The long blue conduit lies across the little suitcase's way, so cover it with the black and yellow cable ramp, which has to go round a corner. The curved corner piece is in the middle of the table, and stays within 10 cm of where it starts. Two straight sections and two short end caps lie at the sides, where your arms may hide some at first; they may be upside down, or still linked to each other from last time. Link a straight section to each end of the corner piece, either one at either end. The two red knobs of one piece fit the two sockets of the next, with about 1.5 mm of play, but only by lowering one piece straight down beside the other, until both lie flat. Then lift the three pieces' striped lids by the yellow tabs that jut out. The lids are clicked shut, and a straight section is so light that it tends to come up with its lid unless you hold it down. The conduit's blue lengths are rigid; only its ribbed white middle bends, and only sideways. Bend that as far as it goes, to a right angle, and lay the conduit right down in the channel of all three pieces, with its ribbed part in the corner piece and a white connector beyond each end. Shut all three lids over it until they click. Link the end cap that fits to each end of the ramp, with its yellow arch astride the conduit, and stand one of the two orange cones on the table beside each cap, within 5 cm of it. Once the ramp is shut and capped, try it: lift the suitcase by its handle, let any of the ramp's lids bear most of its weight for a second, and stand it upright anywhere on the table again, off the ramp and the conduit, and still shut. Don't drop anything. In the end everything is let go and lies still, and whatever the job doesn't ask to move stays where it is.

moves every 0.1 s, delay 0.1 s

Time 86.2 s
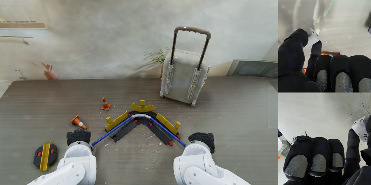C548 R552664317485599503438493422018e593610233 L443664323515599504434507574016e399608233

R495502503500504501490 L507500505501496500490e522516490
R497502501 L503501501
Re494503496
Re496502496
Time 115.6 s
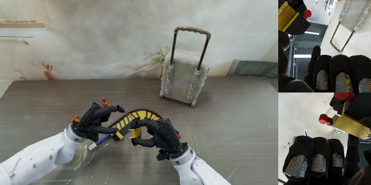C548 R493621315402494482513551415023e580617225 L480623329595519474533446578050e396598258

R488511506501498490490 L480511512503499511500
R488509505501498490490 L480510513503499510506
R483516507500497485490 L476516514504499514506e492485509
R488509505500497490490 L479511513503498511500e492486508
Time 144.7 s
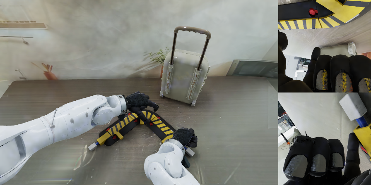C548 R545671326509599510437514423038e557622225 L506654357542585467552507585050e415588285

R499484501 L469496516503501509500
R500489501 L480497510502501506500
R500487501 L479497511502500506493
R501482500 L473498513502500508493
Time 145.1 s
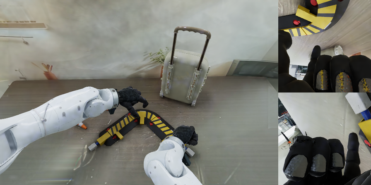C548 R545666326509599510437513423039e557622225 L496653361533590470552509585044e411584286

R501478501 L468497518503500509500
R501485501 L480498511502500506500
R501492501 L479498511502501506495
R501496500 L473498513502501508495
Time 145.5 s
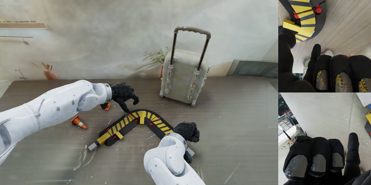C548 R544660326509599510437513423039e557622225 L486652367523594473552512585038e410580287

R501496500 L466497518503500510500
R501497500 L479498511502500506500
R501498500 L479498511501501506500e500499500
L472499513502502508500e501497502
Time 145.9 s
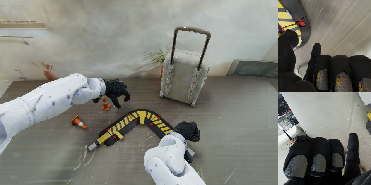C548 R544659326509599511437514423039e557622225 L475651372511596476552516584036e409577288

L469497517503500508500
L480498511502500506500
L482498510501500505500
L481499509501501506500
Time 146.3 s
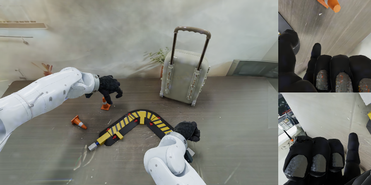C548 R545659326509599511437514423039e557622225 L465651377501598478550518585036e409576289

L481498510502501505500
L486498508501501504500
L489499506501500503500
L492498505501500503500
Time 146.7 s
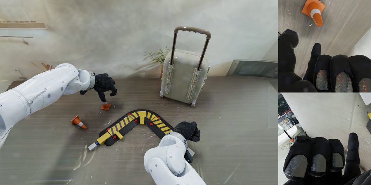C548 R545659326509599511437514423039e557622225 L458650381495598481549520585036e410574290

L493499504
L494499504500501502500
L495500503
L495499503501501501500
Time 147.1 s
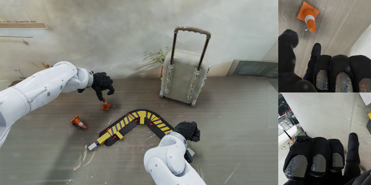C548 R545659326509599511437514423039e557622225 L455650383492598481550521584036e410573291

L494499503501500502500
L497499502
L498500501
hold
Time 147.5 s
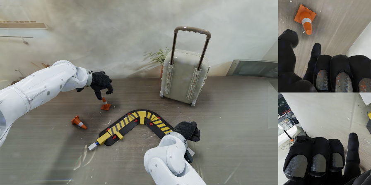C548 R545659326509599511437514423039e557622225 L453650383490598482549521585036e411573291

hold
hold
L501507500
L502514501
L502520499
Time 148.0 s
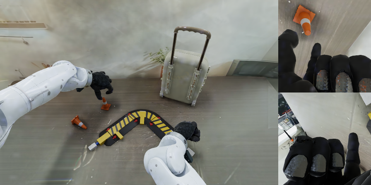C548 R545659326509599511437514423039e557622225 L454652384490598482549520585036e412574292

L500520499
L499518499
L500514499
L500508499
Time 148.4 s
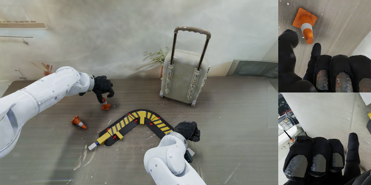C548 R545659326509599511437514423039e557622225 L454658384490598482549520585036e416576293

L501507499
L501508499
L501510498
L500510498
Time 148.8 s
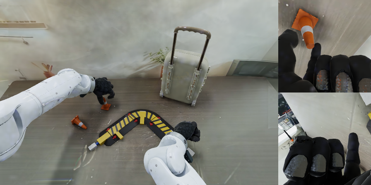C548 R545659326509599511437514423039e557622225 L454661384490598482549520585036e419578293

L500507498
L501506498
L501506499
L501505498500501500473
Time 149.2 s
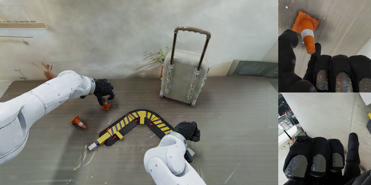C548 R545659326509599511437514423039e557622225 L454663384490598482549520585036e420578293

L500503498500500500473
L500501498500500500493
L501501498
hold
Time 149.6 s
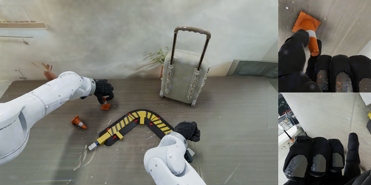C548 R545659326509599511437514423039e557622225 L454663384489598483549520585014e420579293

hold
L500501499500500500504
hold
hold
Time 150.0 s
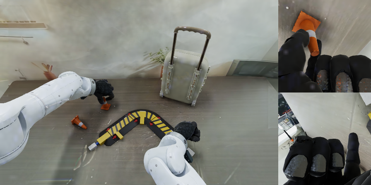C548 R545659326509599511437514423039e559622225 L454663384489598483549520585014e419579293

hold
R504498501499497502500 L500496500
R509496501499495503500 L500492500
R519491502500490505500 L503479498
R523489502499485508500 L507466498500501499500
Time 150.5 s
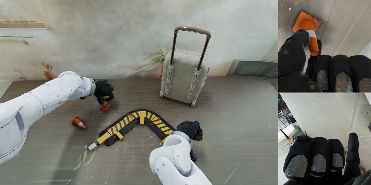C548 R548658326502600509444509418039e565620223 L454661383489598481549522585014e416577292

R526486503499487507500 L518469491501504499500
R522486503499489506500 L526478483501506499500
R519489503500490505500 L527486479501506499500
R519490503500490504500 L527488480501506499500
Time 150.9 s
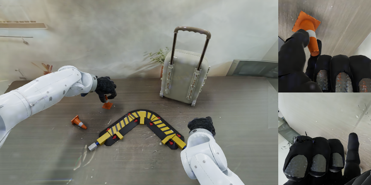C548 R557654327491599506460502409039e579616219 L461652376488598482554521582014e409574290

R518491502499490505500 L528491479501507500500
R519491502499490505500 L529493478501507500500
R514494502500494503500 L518495485500504500500
R513494502500495502500 L518496485500504500500
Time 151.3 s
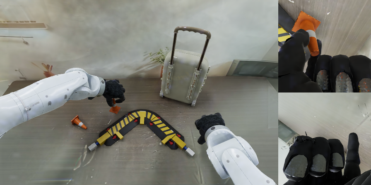C548 R563651328484599503472499404039e589611216 L471650368487598483560521577014e405574288

R512494501499492504500 L522497481501505500500
R518492502499491504500 L528497475501506499500
R513495501500495503500 L518498483500504500500
R508498501500498501500 L518499484500504500500
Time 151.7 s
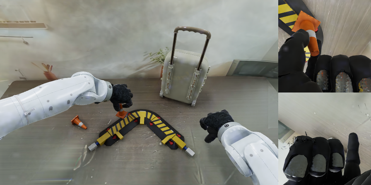C548 R568648328478598500483496402039e594608215 L480649360486598484565521573014e405574288

R503500500 L523498481500505500500
R504499501500498501500 L529498475500507500500
R503499501 L519499484501505500500e503507499
R502500500 L519500484501504500500e503508498
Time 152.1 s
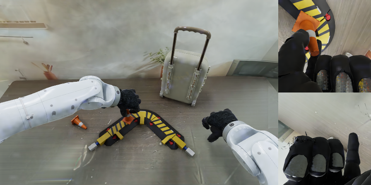C548 R569648328477597499486496401039e595606215 L488649352485598486570521568014e406575288

L524500480500505500500
L530498476500507499500
L519499485500504500500
L518501484500504500500
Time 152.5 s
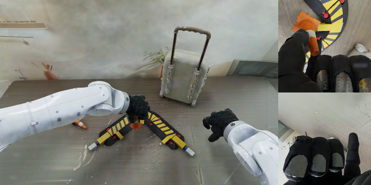C548 R569648328477597499486496401039e595606215 L497649344484598486574521564014e408577288

L523501480501505500500
L529502475501506500500
L519501484500504500500
L518502484500504500500
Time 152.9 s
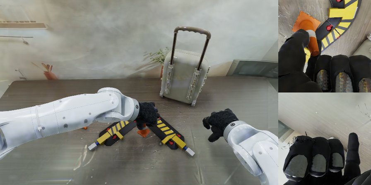C548 R569648328477597499486496401039e595606215 L506650336483598487578521559014e411579289

L522503481500505500500
L529503474500507499500
L518502484501504500500
L517504485500504500500
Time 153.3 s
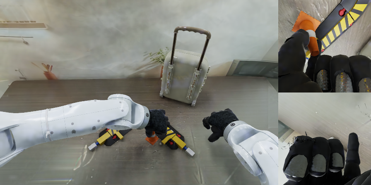C548 R569648328477597499486496401039e595606215 L515651328482598489582521553014e415581290

L522506482500505500500
L524506479500505500500
L515505486501503500500e510509499
L510509492501502500500e507510497
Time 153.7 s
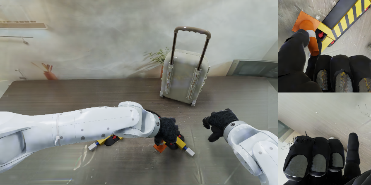C548 R569648328477597499486496401039e595606215 L522654321481598490585521548014e420584290

L508512494
L507512495500502500500
L505510496
L504506498
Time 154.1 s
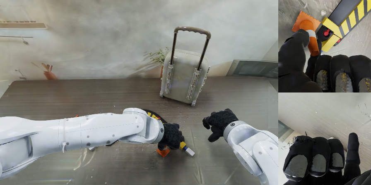C548 R569648328477597499486496401039e595606215 L525658318481598490586521546014e422587289

L502505500
L501506502
L500507501
L501507501
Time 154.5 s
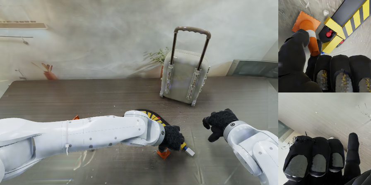C548 R569648328477597499486496401039e595606215 L525661318481598490586521546014e423588289

L501505501
L501503501
L501503502
L501502502
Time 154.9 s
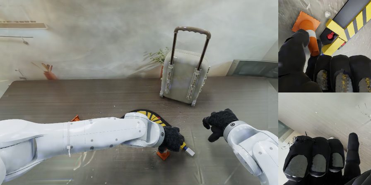C548 R569648328477597499486496401039e595606215 L525663318481598490586521546014e424588289

hold
hold
hold
hold
L500500500500500500514
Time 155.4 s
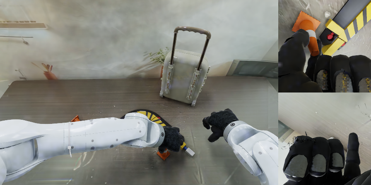C548 R569648328477597499486496401039e595606215 L525663318481598490586521546014e424589289

L500500500500500500508
hold
hold
hold
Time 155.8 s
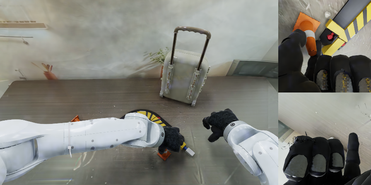C548 R569648328477597499486496401039e595606215 L525663318481598490586521546019e424589289

hold
L500500500500500500515
L500500500500500500515
L500500500500500500507
hold
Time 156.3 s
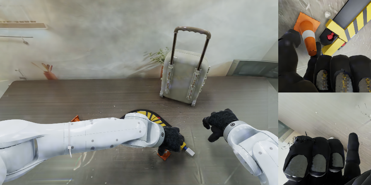C548 R569648328477597499486496401039e595606215 L525663318481598490586521546031e424589289

hold
hold
L500500500500500500506
L500500500500500500506
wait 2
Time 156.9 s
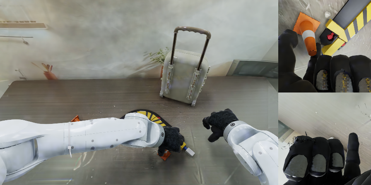C548 R569648328477597499486496401039e595606215 L525663318481598490586521546036e424588289

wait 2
L500495500
L500490500
L500477501
L499466501
